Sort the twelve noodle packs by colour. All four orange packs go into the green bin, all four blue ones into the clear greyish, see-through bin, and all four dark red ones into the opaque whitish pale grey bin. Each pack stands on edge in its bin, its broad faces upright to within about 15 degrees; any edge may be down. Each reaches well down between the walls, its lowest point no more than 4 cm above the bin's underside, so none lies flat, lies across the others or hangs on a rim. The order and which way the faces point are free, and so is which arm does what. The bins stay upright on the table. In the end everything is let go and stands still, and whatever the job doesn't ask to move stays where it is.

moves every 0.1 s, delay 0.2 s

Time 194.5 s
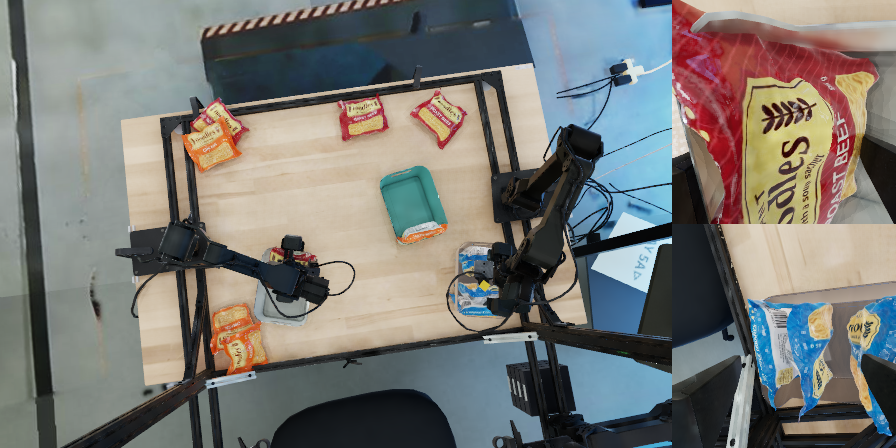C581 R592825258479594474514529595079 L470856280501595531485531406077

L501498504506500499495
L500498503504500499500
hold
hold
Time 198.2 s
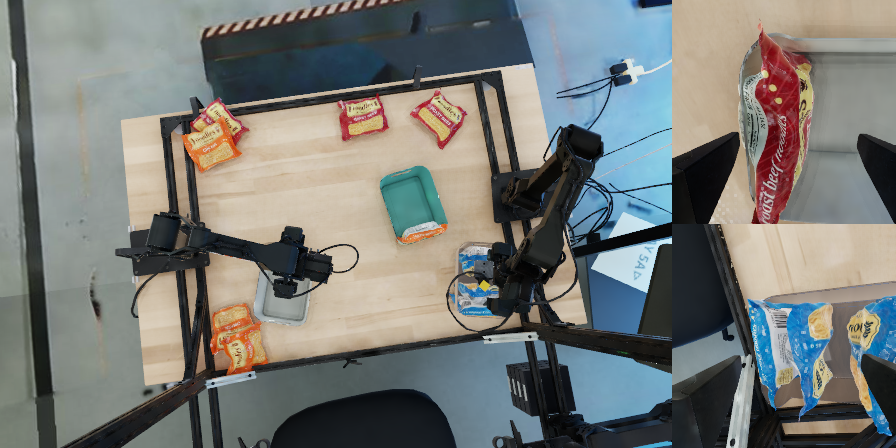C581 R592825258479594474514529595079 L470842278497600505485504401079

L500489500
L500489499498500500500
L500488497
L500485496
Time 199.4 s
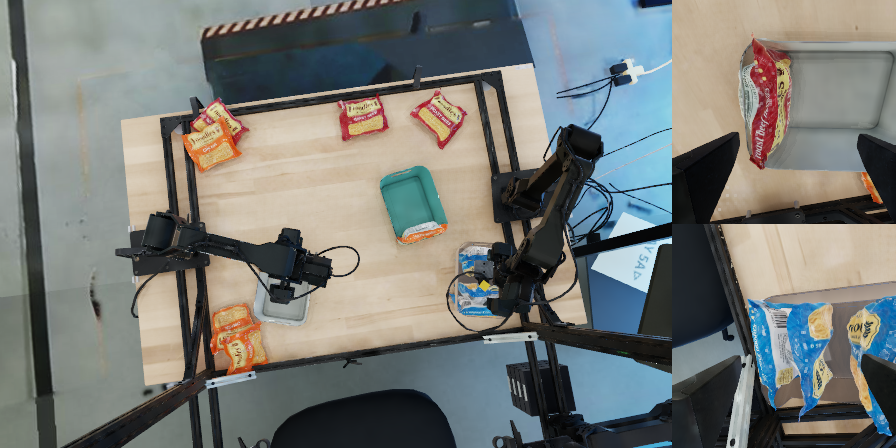C581 R592825258479594474514529595079 L469827273496600501485500401079

L499494494
L500498498
hold
hold
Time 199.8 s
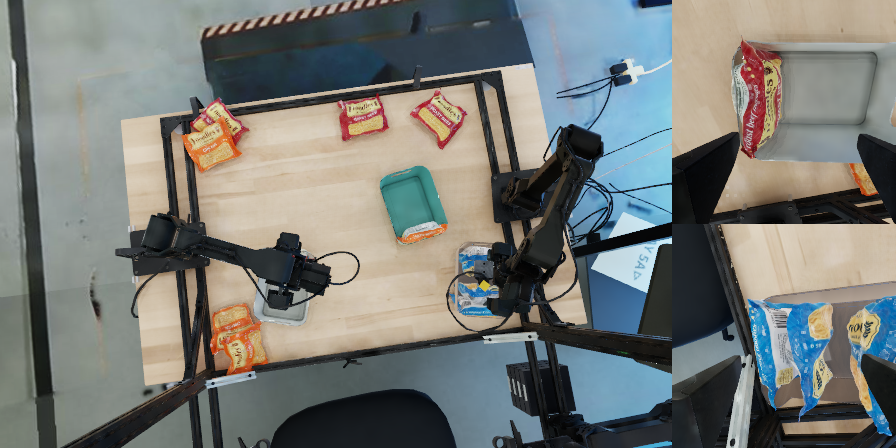C581 R592825258479594474514529595079 L469824270496600501485500401079

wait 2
R497499502
R487497507502502499500
R474493514504503498500
R464491521506504497500
R459489528506504496500
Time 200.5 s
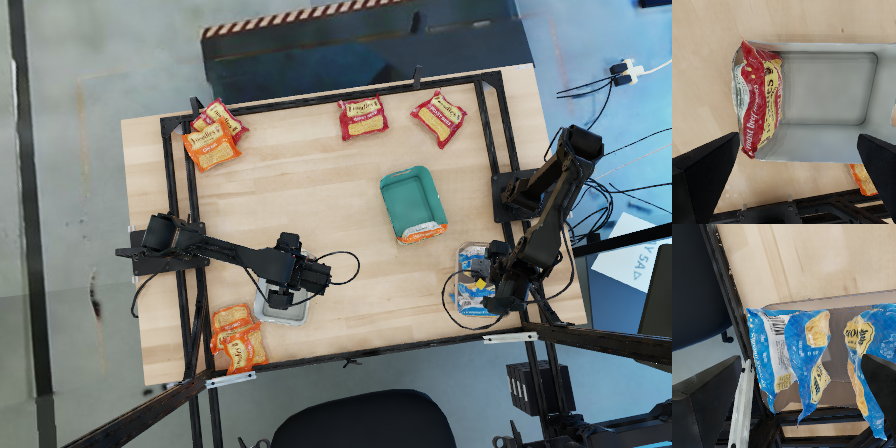C581 R588824260479595476516528595079 L469824270496600501485500401079

R459489533505505495500
R463489536503505494500
R469490535502504494500
R477492528502503496500
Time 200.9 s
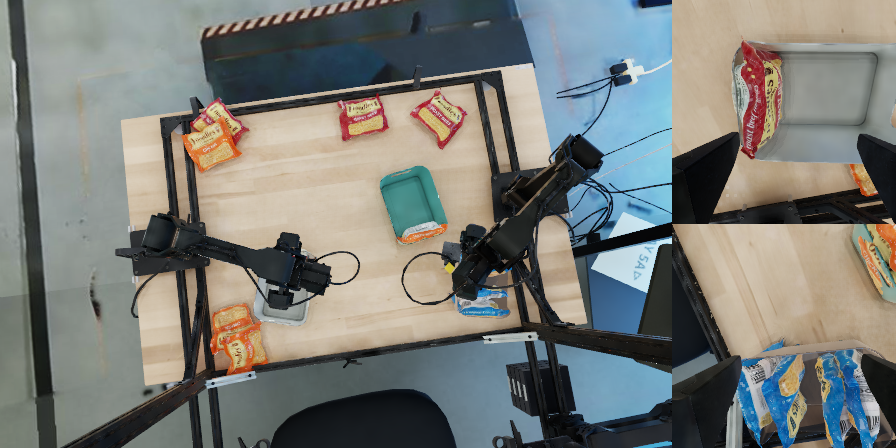C581 R572820271483597484524519595079 L469824270496600501485500401079

R486495517
R494498507
R499499501
hold
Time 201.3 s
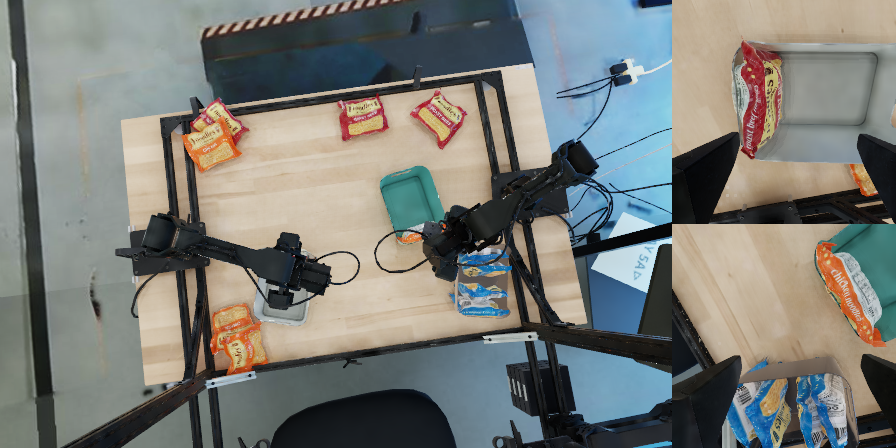C581 R564817281487598487529516594079 L469824270496600501485500401079

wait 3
R499501501500500499500
R496502505
R492503511500501498500
R488505518500502497500
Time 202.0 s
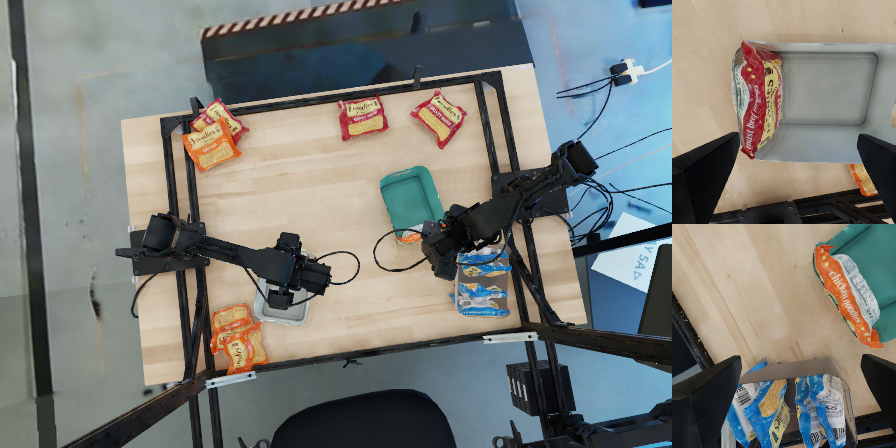C581 R563817282488598487529516594079 L469824270496600501485500401079

R486507524500503497500
R484507529499504497500
R483509534499504496500
R483510540498504495500
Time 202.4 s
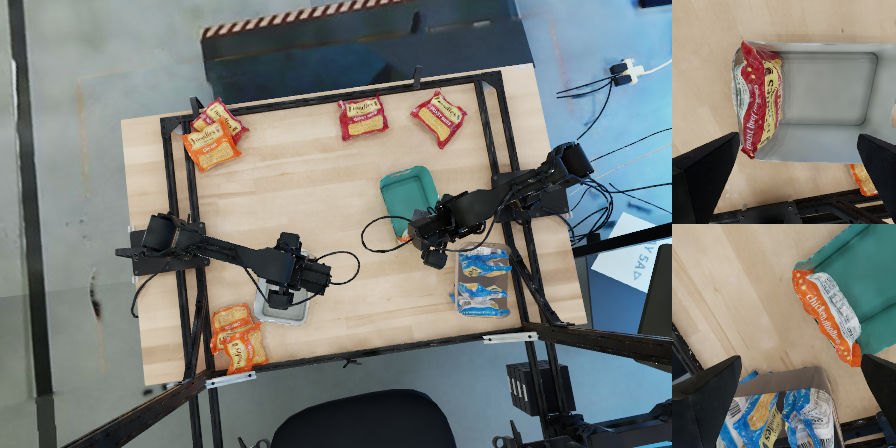C581 R558819289491599487532515593079 L469824270496600501485500401079

R484510545497505495500
R486510550496505496500
R489511554495506497500
R493511557494506498500
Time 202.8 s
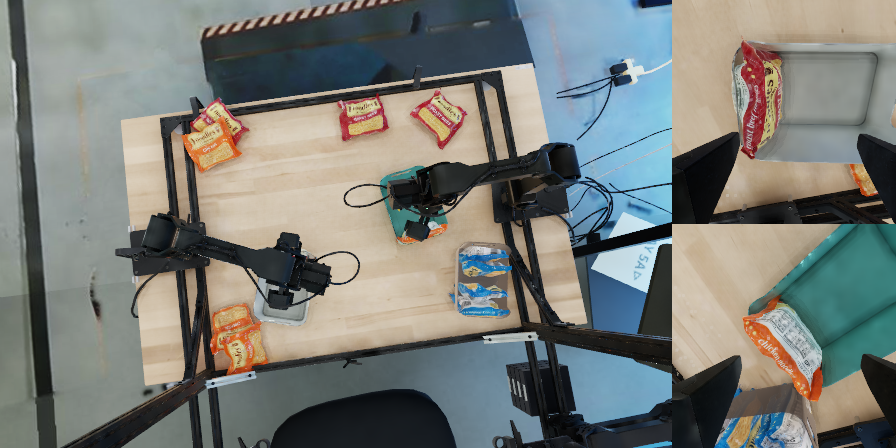C581 R552823306496599484539516590079 L469824270496600501485500401079

R498511559493507499500
R503511561493507500500
R508511561492507501500
R513512560492508502500
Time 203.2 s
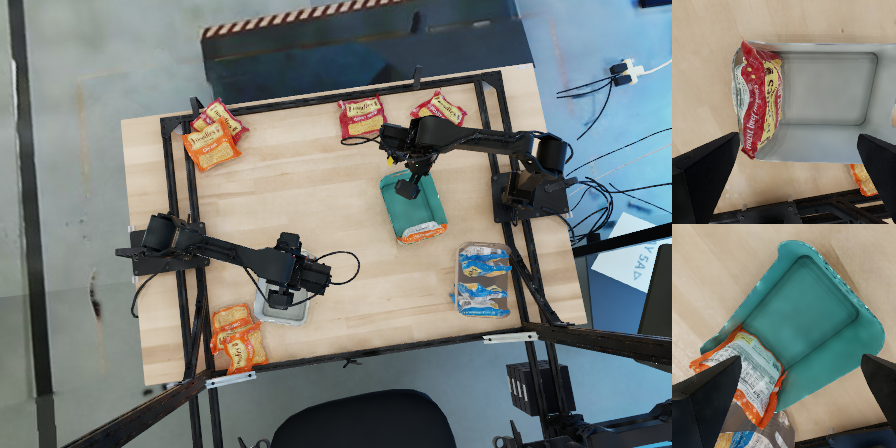C581 R549828329497597475548523584079 L469824270496600501485500401079

R518511559492508504500
R523510556493508505500
R526509553494508506500
R529509548494508507500
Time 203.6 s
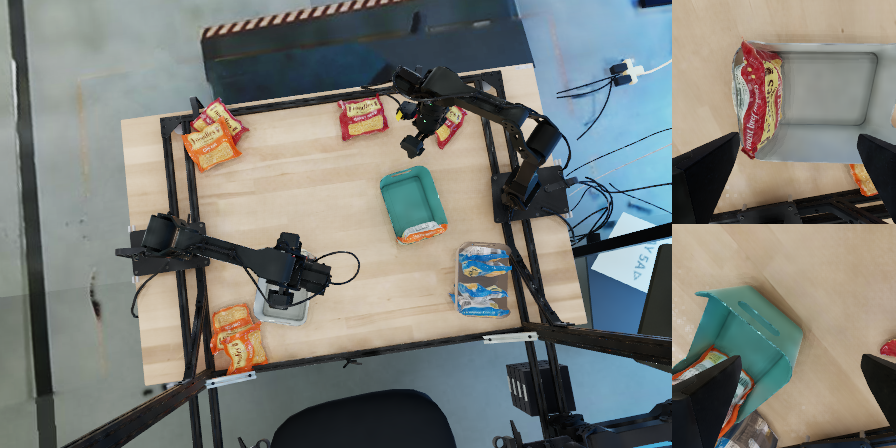C581 R555832354489593465556535575079 L469824270496600501485500401079

R530509543495508508500
R531508538496508508500
R530507534498507507500
R528506529498507507500
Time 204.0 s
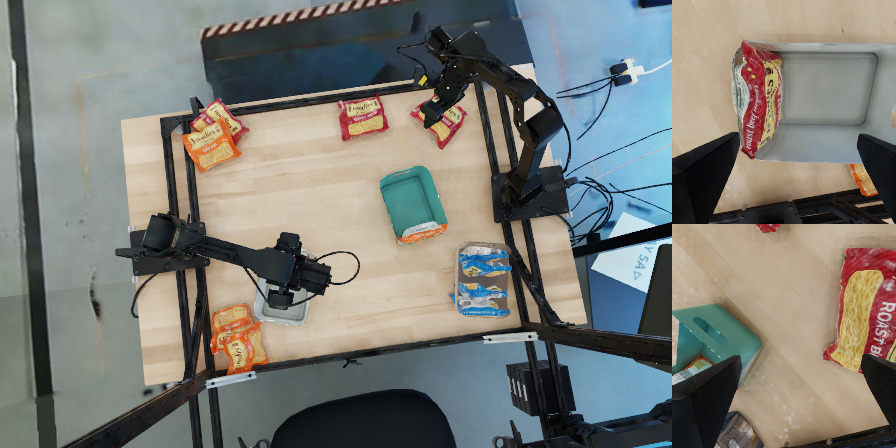C581 R566836373476588460560546566079 L469824270496600501485500401079

R525505522499506506500
R521503517499505505500
R515503511499503503500
R509502506500502502500
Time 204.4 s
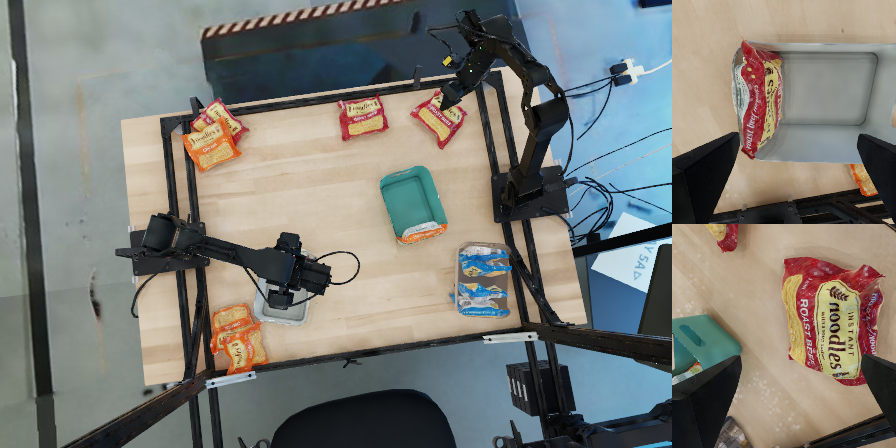C581 R577838384464585461561553559079 L469824270496600501485500401079

R503501503
hold
hold
hold
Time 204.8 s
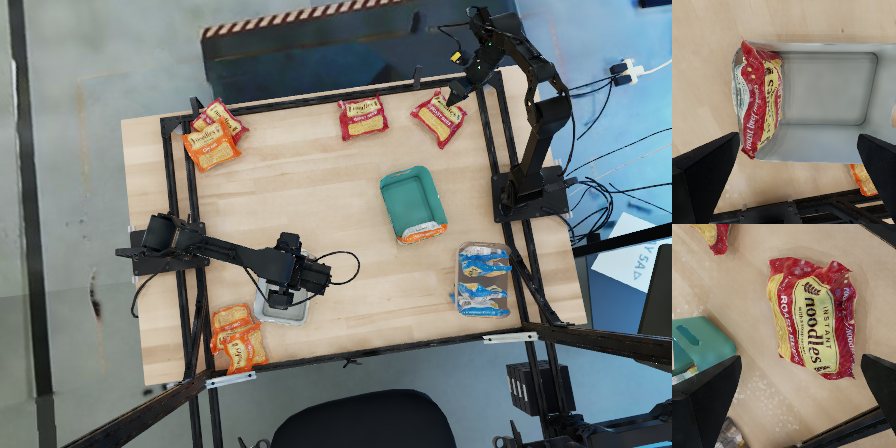C581 R580838386461584461561555557079 L469824270496600501485500401079

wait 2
R499513500
R497526501
R496530500
R497525500
R498521499
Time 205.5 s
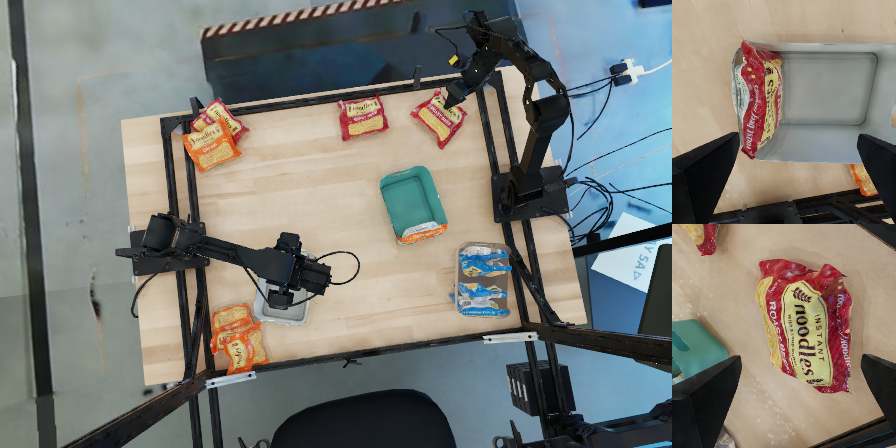C581 R579845386461584462561555558079 L469824270496600501485500401079

R498517500
R498513500
R499510499
R500509499
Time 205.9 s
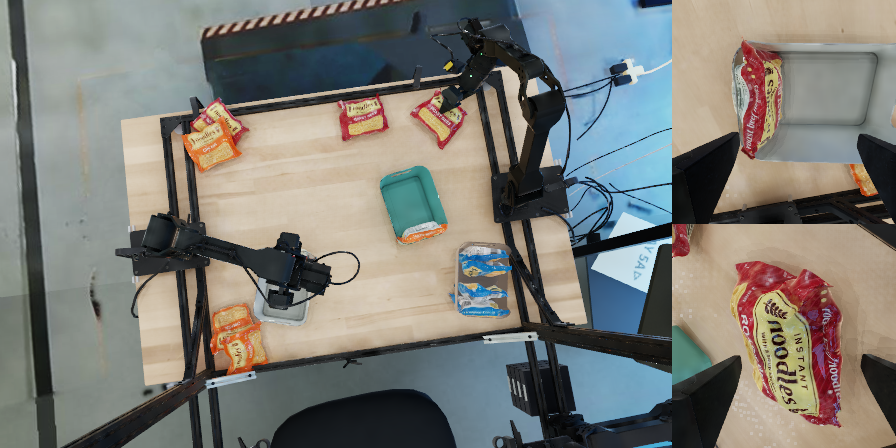C581 R578852386461584462561554558079 L469824270496600501485500401079

R500507499
R500506500
R500505499
R500505499
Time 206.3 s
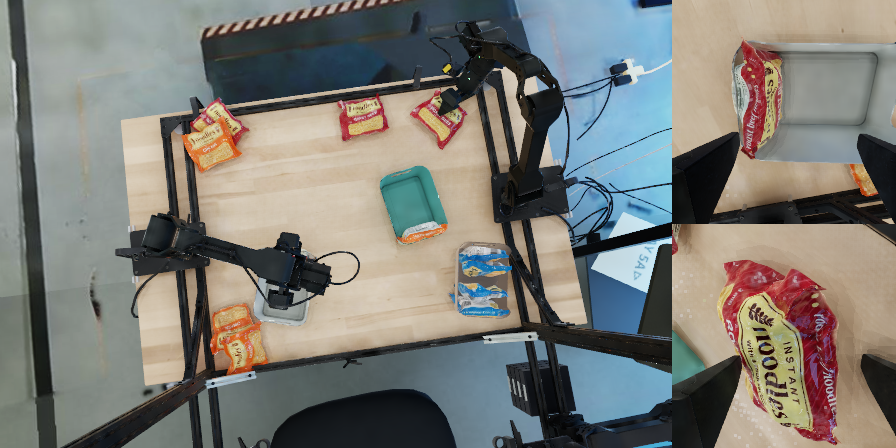C581 R578855386461584462561555557079 L469824270496600501485500401079

R500505499
R501505499
R500503499
R500503498
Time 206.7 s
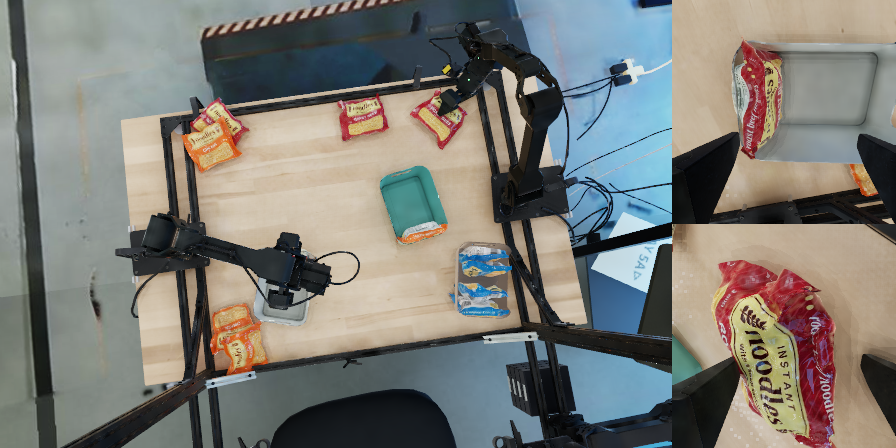C581 R578857386461584462561555557079 L469824270496600501485500401079

R500503498
R500503499
R501503499
R500503499
R500503499
R501503498
R500502498
R500503499
R501503499
R501503499
R500503499
R500497498
R500491498
R497492496
R493495493
R489500489501499499500
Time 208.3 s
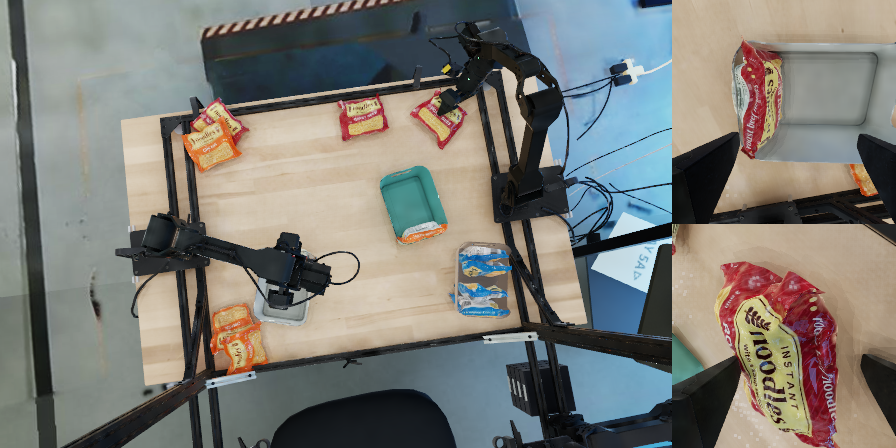C581 R578855386461584462561555557079 L469824270496600501485500401079

R488503488502500497500
R490506490508500492500
R492508491512500487500
R493509492514500485500
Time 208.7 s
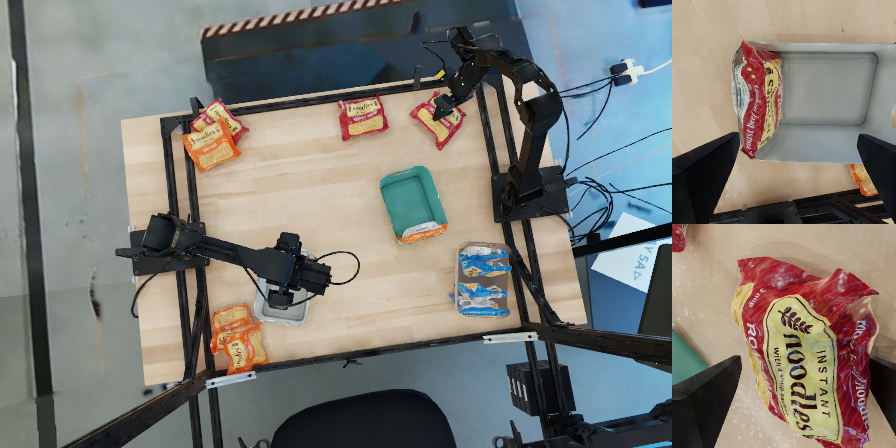C581 R574855382464586464562551559079 L469824270496600501485500401079

R493509493515500484500
R493509492514500484500
R494510492514500484500
R495506492504500495495
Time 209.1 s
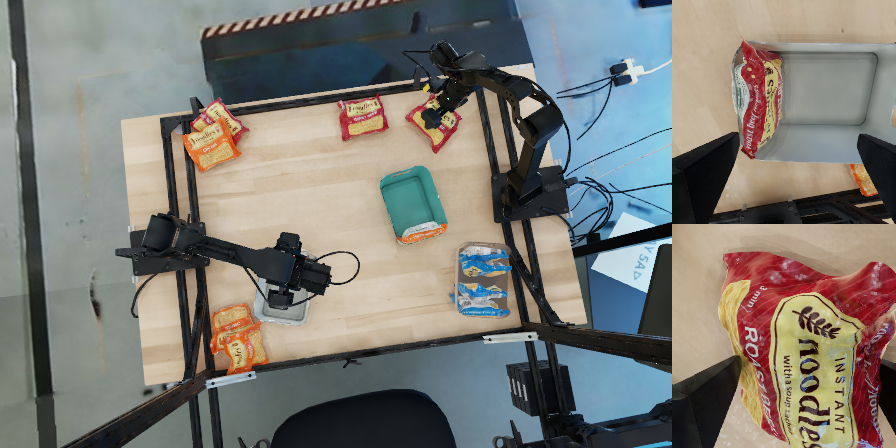C581 R570858379482597482570526567080 L469824270496600501485500401079

R497504491494500504495
R498500493487500511490
R496498491485500513490
R495496493485500515482
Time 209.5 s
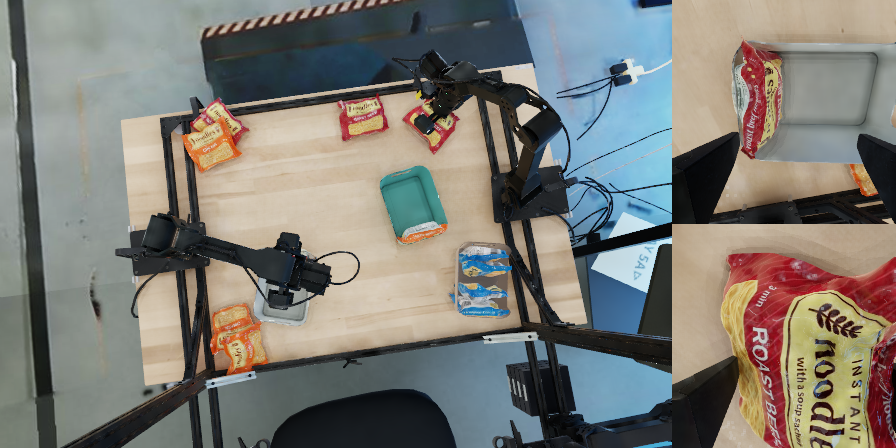C581 R568860377485598486571520568080 L469824270496600501485500401079

R496495494485500515482
R496496495486500515470
R496497495486500515470
R496498495485500514460
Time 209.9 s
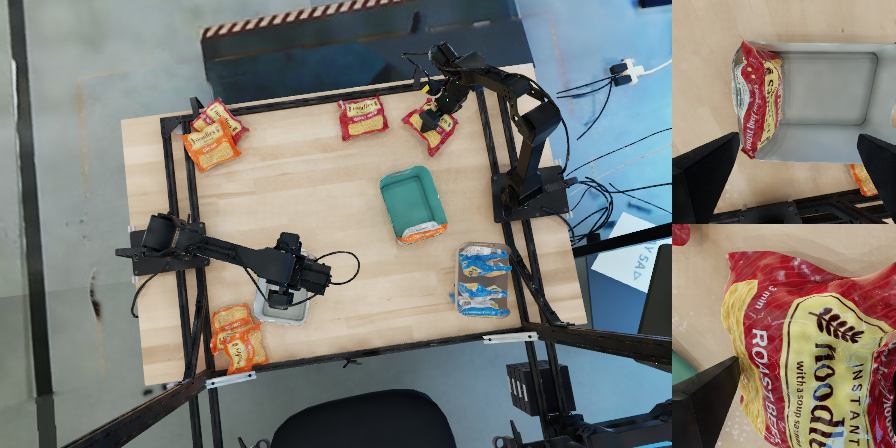C581 R566858375466588467564547560079 L469824270496600501485500401079

R500500500500500500460
R500500500500500500460
R503505503503499497490
R505504506505499498490
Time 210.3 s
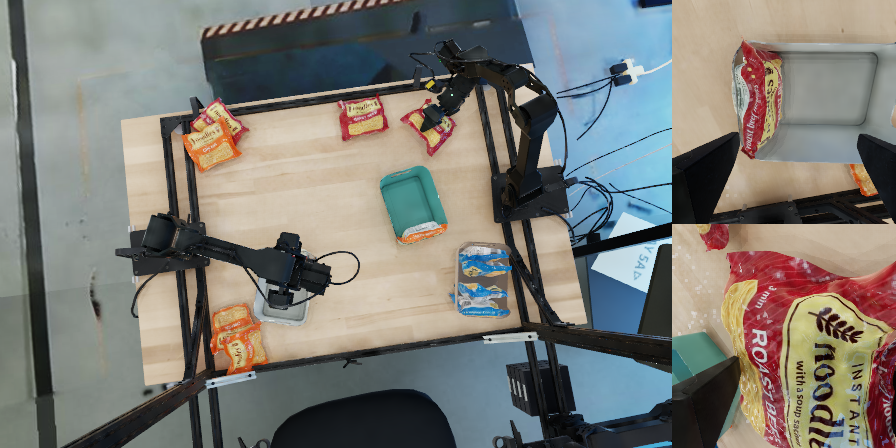C581 R565856373456578455558563552079 L469824270496600501485500401079

R508506506503500498490
R506506503
R503503499495500505490
R502501495489500510490
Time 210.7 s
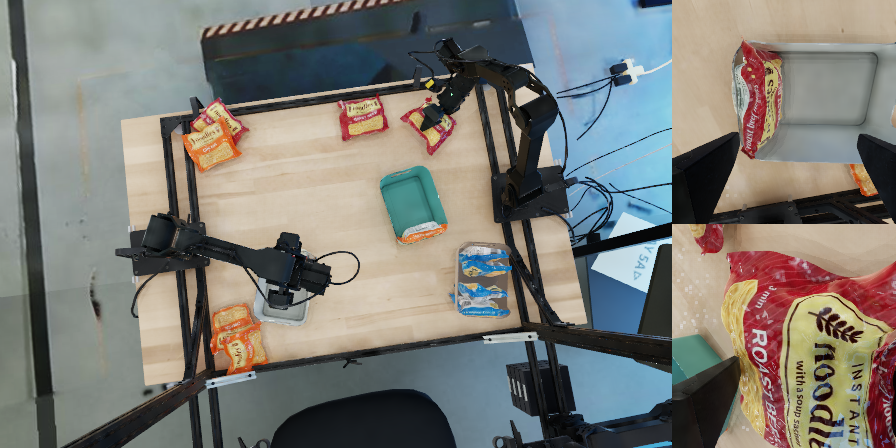C581 R565856374456579458558561554078 L469824270496600501485500401079

R502499494491500507490
R500499494496499502490
R499499495
R499498496
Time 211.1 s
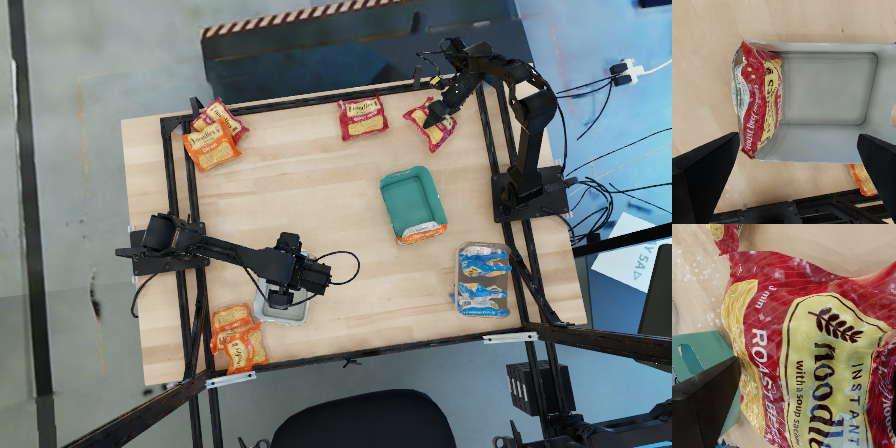C581 R566855374448571452551570549078 L469824270496600501485500401079

R500495497
R500492498
R501482500
R500474501
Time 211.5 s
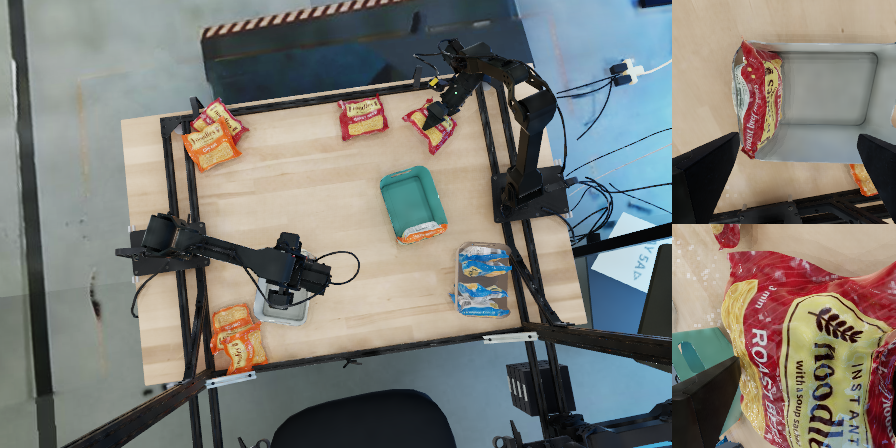C581 R565854373450571451552570549078 L469824270496600501485500401079

R499462500
R499454499
R500470499
R500490500
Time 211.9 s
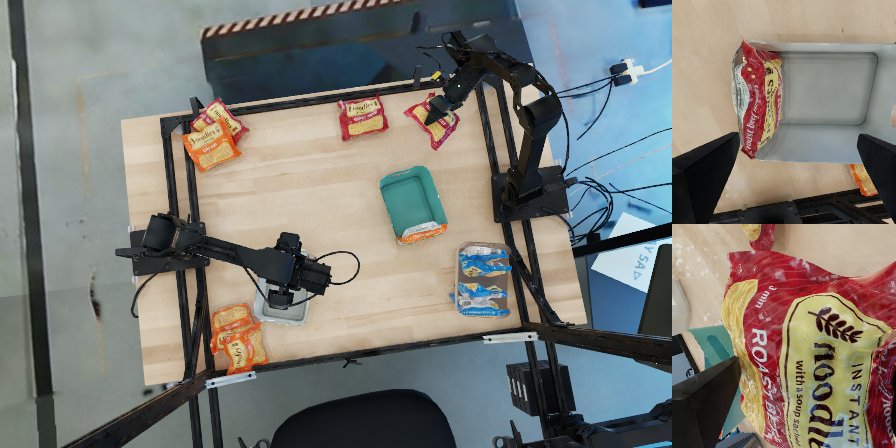C581 R565842374450572451552570549078 L469824270496600501485500401079

hold
hold
hold
hold
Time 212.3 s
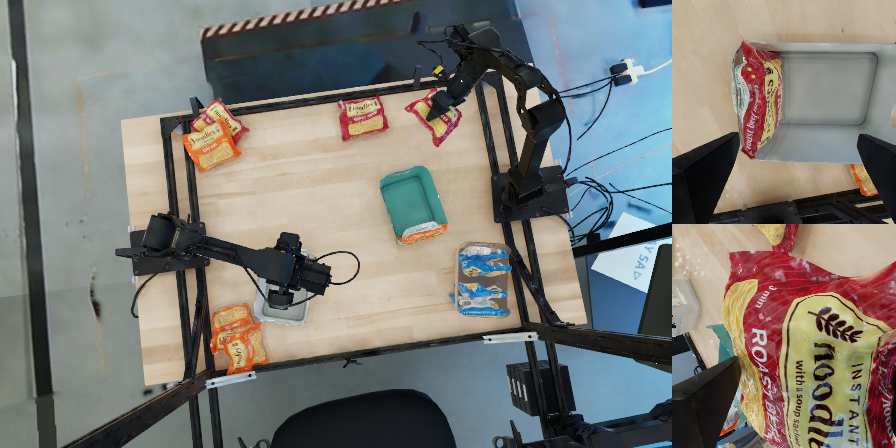C581 R565837374450572451552570549078 L469824270496600501485500401079

R496498497499500501490
R482496490498499503490
R463492478496498506490
R449487464493497508490
R442482451489495510490
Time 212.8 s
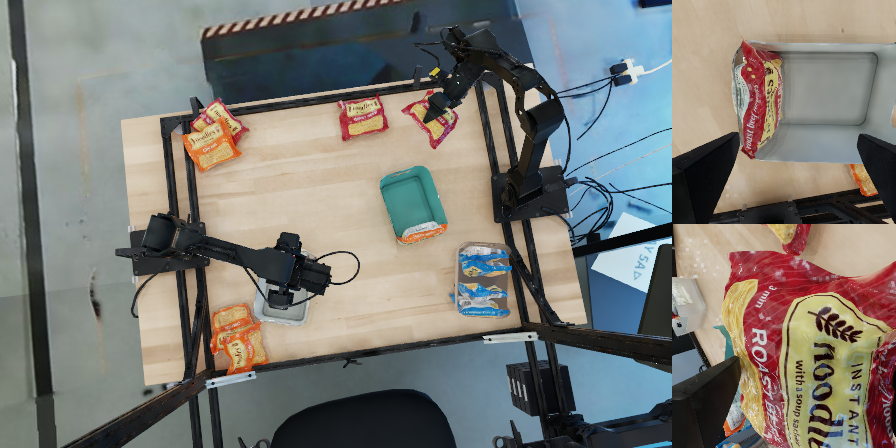C581 R561836371449569449550572548078 L469824270496600501485500401079

R443477439486492511490
R448473428484490511490
R458471422482488509490
R470471424482487506490
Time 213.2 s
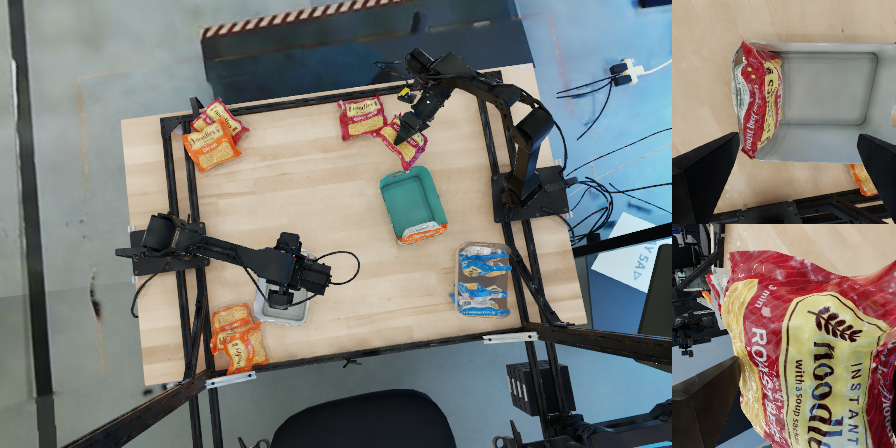C581 R539829350446553435536585539078 L469824270496600501485500401079

R482474433484487504490
R492479446486489502490
R497487467492493501490
R499495488497497501490
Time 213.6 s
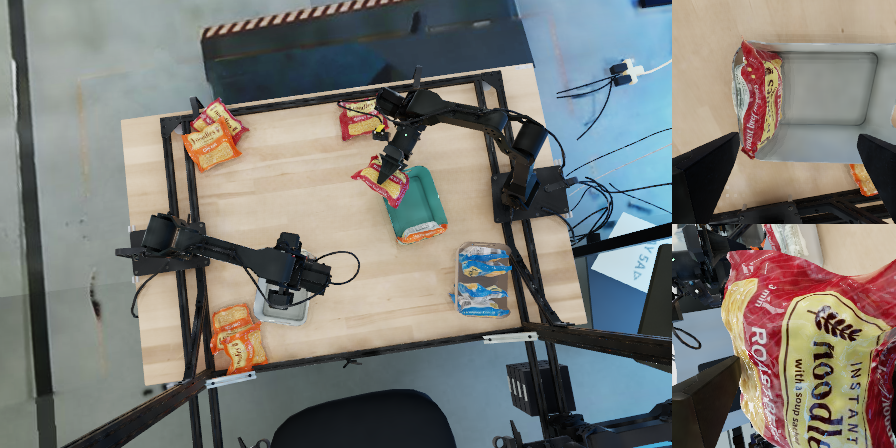C581 R528818321455532417524594523078 L469824270496600501485500401079

R500499498
hold
hold
hold
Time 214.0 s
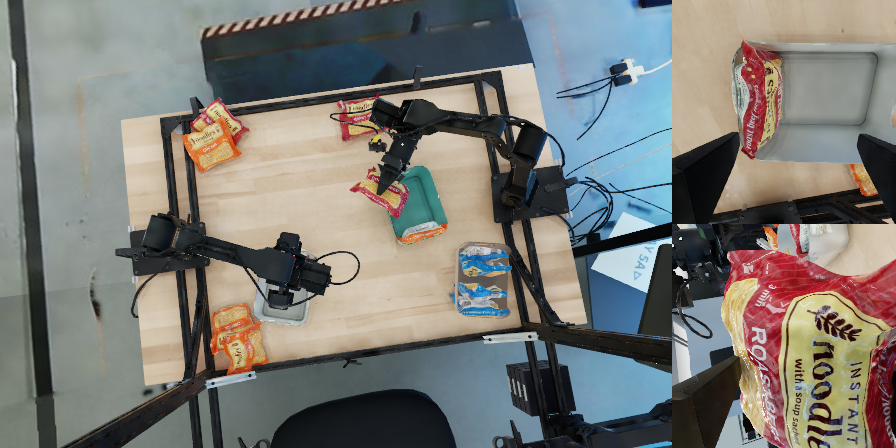C581 R527816316459528413522595520078 L469824270496600501485500401079

hold
L505500502501501499500
L519497509504504495500
L537494519509508489500
L553489529515512485500
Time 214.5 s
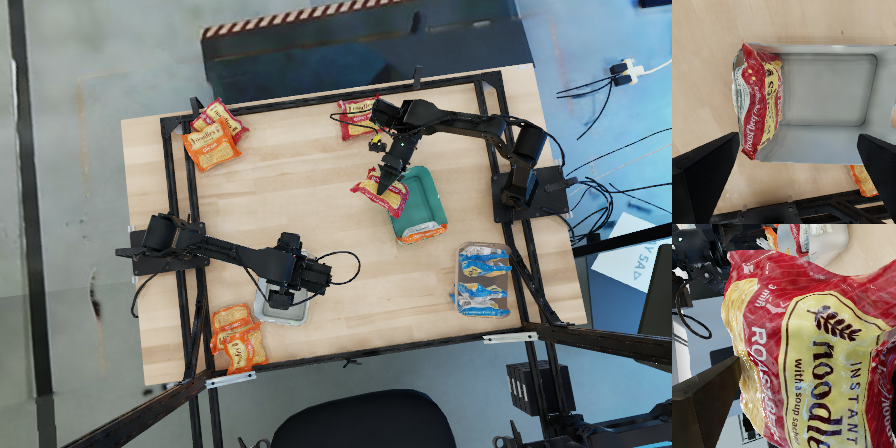C581 R527816316459528413522595520078 L471823271498600501484501401079

L563484537520513483500
L568478543524512483500
L565473548527510484500
L559470549528508487500
